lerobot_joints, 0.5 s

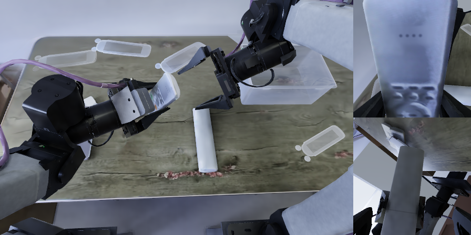R joints 6 101 77 -68 -57 48, 297 -56 193, -11 84 -54, -72 -44 -54, 80. L joints -19 70 19 39 43 32, 273 18 196, 47 -87 -16, -84 -37 -40, 50. Camera 34 0 557, 47 -5 -88, -4 -100 3
{"right_j1.pos": 5.8, "right_j2.pos": 101.2, "right_j3.pos": 77.3, "right_j4.pos": -68.2, "right_j5.pos": -57.4, "right_j6.pos": 47.9, "right_grip.pos": 89, "left_j1.pos": -18.6, "left_j2.pos": 70.4, "left_j3.pos": 19.5, "left_j4.pos": 38.7, "left_j5.pos": 42.5, "left_j6.pos": 32.5, "left_grip.pos": 56}

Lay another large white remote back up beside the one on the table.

{"right_j1.pos": 5.3, "right_j2.pos": 101.7, "right_j3.pos": 78.8, "right_j4.pos": -71.5, "right_j5.pos": -64.0, "right_j6.pos": 50.3, "right_grip.pos": 89, "left_j1.pos": -21.6, "left_j2.pos": 75.0, "left_j3.pos": 18.5, "left_j4.pos": 56.5, "left_j5.pos": 43.4, "left_j6.pos": 30.1, "left_grip.pos": 41}
